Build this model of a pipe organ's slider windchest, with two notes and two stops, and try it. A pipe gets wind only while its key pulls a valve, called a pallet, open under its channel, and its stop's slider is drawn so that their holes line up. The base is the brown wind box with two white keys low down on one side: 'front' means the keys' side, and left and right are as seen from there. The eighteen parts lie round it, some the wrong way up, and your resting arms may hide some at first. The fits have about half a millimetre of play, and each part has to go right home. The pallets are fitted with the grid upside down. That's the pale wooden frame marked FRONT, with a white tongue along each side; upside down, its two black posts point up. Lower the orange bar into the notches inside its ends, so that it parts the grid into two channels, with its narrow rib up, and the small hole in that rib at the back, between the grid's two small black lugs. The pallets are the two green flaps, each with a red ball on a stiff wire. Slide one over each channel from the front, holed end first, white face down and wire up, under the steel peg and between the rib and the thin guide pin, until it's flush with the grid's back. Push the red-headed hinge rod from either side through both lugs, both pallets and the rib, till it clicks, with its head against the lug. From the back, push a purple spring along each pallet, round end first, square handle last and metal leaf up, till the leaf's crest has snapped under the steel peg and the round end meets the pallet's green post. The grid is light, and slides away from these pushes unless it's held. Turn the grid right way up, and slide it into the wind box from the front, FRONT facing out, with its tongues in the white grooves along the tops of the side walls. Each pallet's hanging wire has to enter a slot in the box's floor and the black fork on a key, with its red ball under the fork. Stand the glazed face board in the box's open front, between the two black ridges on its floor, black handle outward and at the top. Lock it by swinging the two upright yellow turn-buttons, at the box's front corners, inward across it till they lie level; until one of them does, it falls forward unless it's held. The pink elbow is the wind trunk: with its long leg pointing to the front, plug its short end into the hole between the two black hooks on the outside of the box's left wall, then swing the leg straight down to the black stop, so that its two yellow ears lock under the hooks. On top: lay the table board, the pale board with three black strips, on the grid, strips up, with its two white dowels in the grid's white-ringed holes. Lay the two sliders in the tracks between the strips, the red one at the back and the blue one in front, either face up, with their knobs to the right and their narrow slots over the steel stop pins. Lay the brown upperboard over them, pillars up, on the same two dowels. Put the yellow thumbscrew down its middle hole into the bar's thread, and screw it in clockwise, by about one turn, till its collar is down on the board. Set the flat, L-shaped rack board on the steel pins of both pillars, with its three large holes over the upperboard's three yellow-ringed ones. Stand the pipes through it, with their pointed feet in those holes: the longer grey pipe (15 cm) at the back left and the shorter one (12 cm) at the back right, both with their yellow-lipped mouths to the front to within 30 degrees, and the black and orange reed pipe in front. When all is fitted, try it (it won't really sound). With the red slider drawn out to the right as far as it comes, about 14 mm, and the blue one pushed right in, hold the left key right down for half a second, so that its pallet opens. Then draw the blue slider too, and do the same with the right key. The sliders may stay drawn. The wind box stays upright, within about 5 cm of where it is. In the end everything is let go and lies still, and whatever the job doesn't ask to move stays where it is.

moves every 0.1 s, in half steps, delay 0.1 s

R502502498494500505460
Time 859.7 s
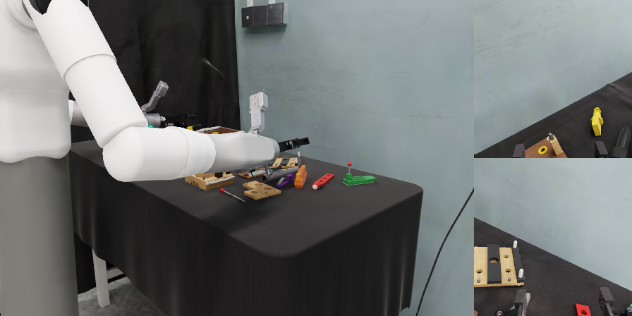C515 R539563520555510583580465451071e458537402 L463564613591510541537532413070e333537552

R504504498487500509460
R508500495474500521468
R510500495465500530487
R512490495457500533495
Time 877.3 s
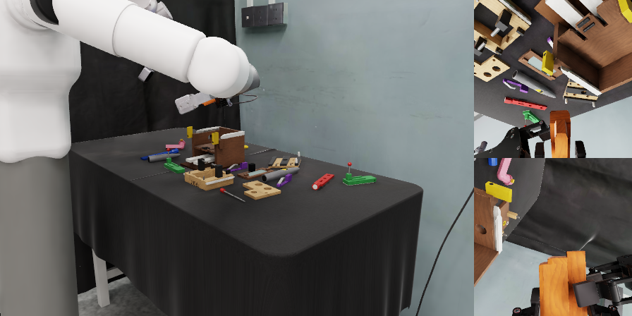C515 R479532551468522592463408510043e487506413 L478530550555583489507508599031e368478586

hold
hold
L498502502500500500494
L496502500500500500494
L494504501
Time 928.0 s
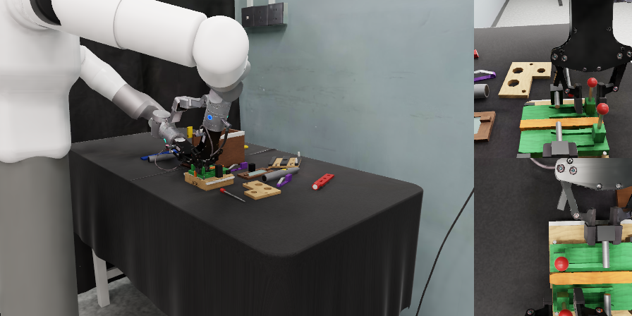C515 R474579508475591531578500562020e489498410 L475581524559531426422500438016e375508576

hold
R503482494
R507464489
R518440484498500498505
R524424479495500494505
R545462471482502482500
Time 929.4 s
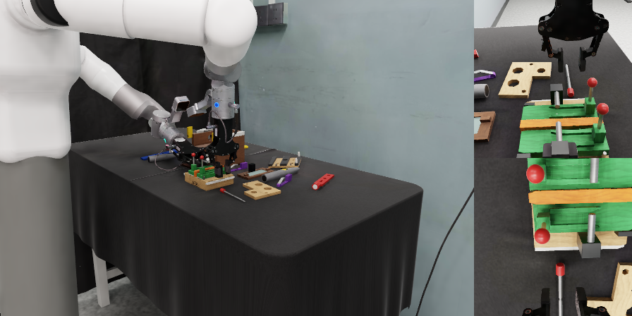C515 R489576496498600503578500562025e492490418 L475581524559531426422500438016e375508576

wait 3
R500514500
R500530500
R498538500
R496536500
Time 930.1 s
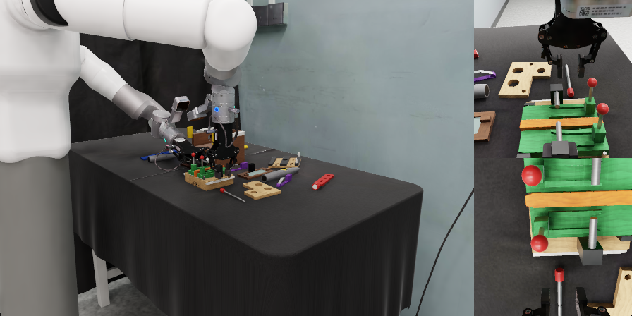C515 R489581496498600503578499562025e492492419 L475581524559531426422500438016e375508576

R496530500
R498526500
R500520500
R498516500
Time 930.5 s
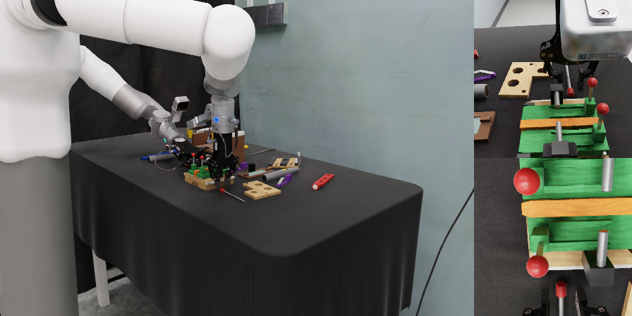C515 R488586496498600503578500562025e492494420 L475581524559531426422500438016e375508576

R498510500
R498510500
R500512500
R500512500
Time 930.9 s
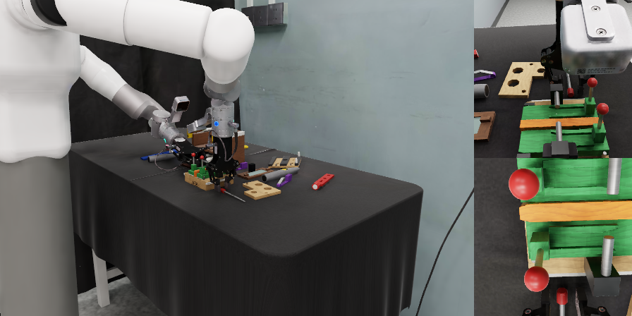C515 R488588496498600503579500562025e491496420 L475581524559531426422500438016e375508576

R500508500
R500508500
R500504500500500500476
R498502500500500500476
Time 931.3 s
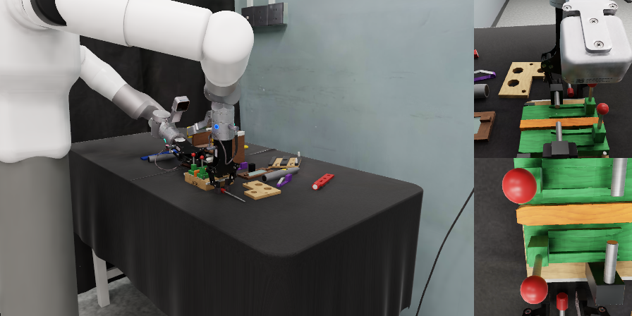C515 R488590496498600503579500562015e491497421 L475581524559531426422500438016e375508576

R498500500500500500486
R498500500500500500491
R498500500500500500491
R498500500500500500491e502490502
Re502490502
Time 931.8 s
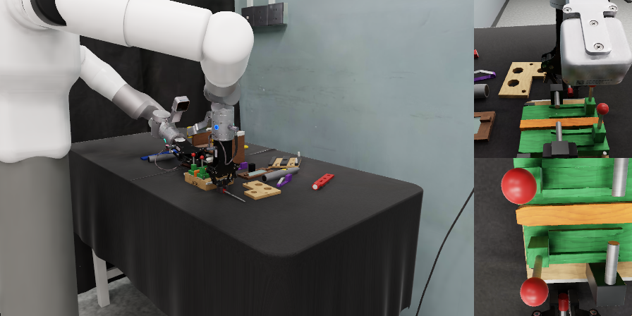C515 R488590496498600503579500562010e491497421 L475581524559531426422500438016e375508576

hold
hold
hold
R500480500500498500491
R500460500500496500491
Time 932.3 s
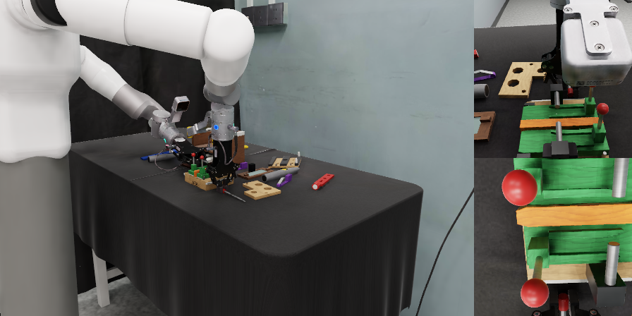C515 R488590496498600502578500562010e492495421 L475581524559531426422500438016e375508576

R508456503504476502491
R512466503506456501491
R518478496506450501491
R518486498506450501491
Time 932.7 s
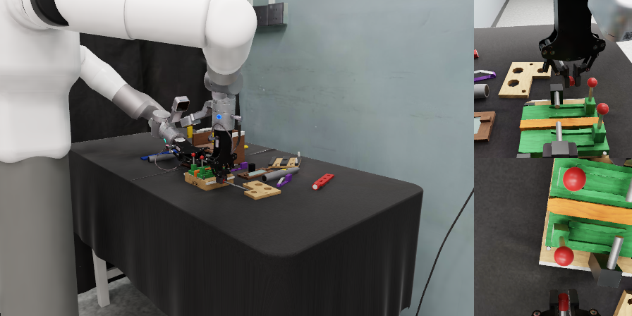C515 R488583497495600505562499579010e492490420 L475581524559531426422500438016e375508576

R522494496506452501491
R520496498506452501491
R522498496504454502491
R522498498504454504491e503478508
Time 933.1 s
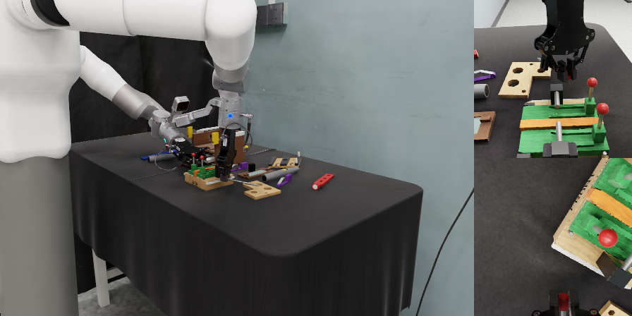C515 R490582496491599507528496596010e493487418 L475581524559531426422500438016e375508576

R522500498506454503491e503478510
R522498500506456501491
R520498500504456502491
R518498502506456501491
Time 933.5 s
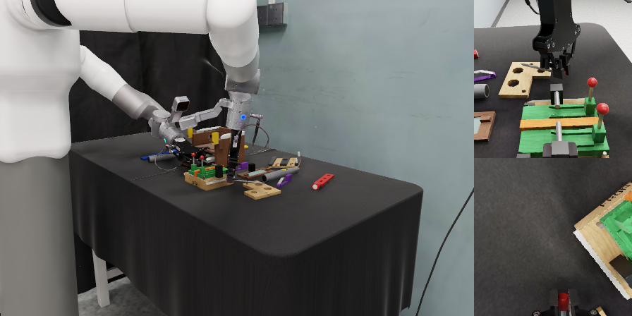C515 R494582495485599505488493599010e493484420 L475581524559531426422500438016e375508576

R520500502506458501491
R518500500506458503491
R518498502506458503491
R518500500506458501491
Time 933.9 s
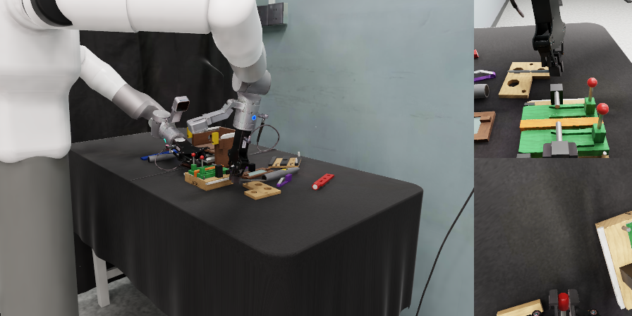C515 R497582495481598504457488589010e493484423 L475581524559531426422500438016e375508576

R518500500506458501491
R516500500506458503491
R516498502504460504491
R514498503504460504491
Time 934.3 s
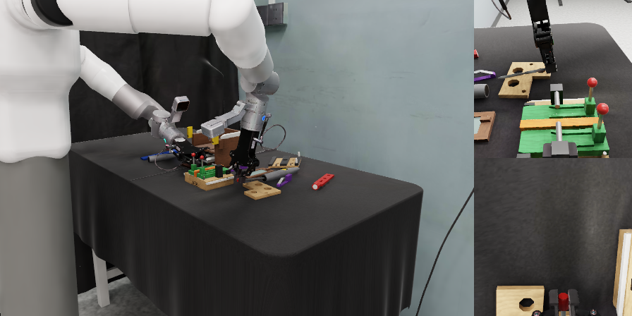C515 R500583494479598501433485573010e493485425 L475581524559531426422500438016e375508576

R514498503506458503491
R512498501507460505491
R519494494504454504491e498434555
R525492491504448502491e495452549
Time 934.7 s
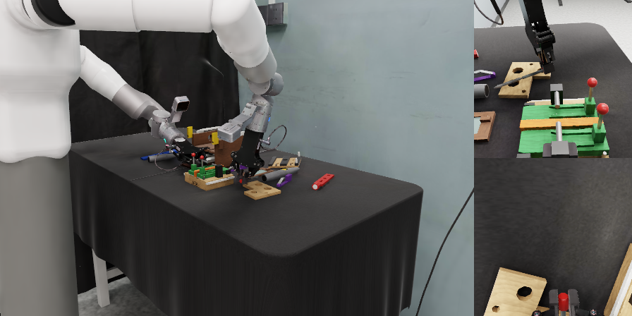C515 R502583494476597499415479548010e493482432 L475581524559531426422500438016e375508576

R527492489504442502491e493460547
R525492489504438504491e491464547
R523490488504434504491e490472543
R523490488502436504491
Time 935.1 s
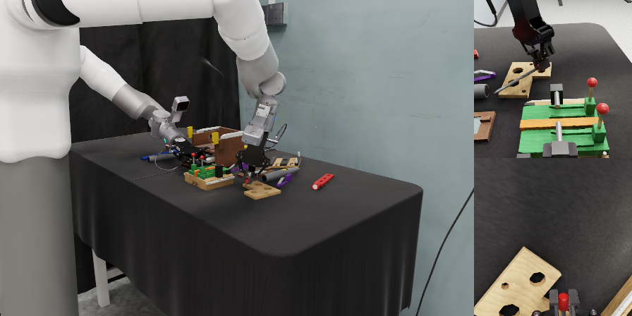C515 R505583494476597495404476516010e492476439 L475581524559531426422500438016e375508576

R519492492502444504491
R520494496504446502491
R516496498504450502491e500510504
R512496501504452504491e502514500
